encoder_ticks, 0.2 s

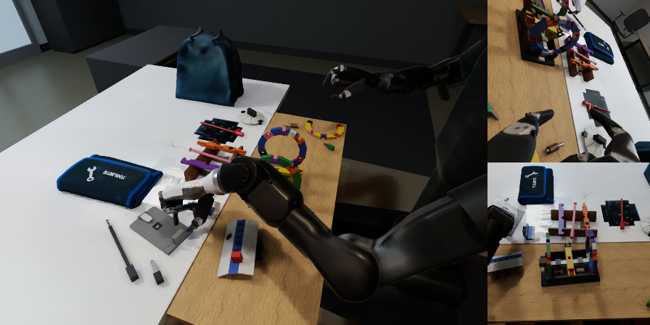R joints 5 -62 20 -32 -1 5 -29, 361 -260 180, 58 67 -45, 71 -16 68, 40, tips 9 87 177, 9 147 190, -6 89 119, -24 94 123, -44 99 121. L joints -47 23 -23 19 90 -3 -51, 596 272 40, 12 48 -87, 97 -24 1, 28, tips -14 100 176, -12 151 179, 3 103 116, 23 104 115, 41 111 118. Camera 312 608 570, 28 -72 -63, -93 -36 0
2102,1345,2277,1686,2042,2110,1721,40,9,87,177,9,147,190,-6,89,119,-24,94,123,-44,99,121,1519,2313,1790,2266,3073,2017,1468,28,-14,100,176,-12,151,179,3,103,116,23,104,115,41,111,118

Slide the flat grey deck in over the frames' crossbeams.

2102,1345,2277,1686,2042,2110,1721,44,9,87,177,9,146,190,-6,89,119,-24,94,123,-44,99,121,1520,2315,1790,2274,3073,2016,1472,24,-14,100,176,-12,152,179,3,103,116,23,104,115,41,111,118
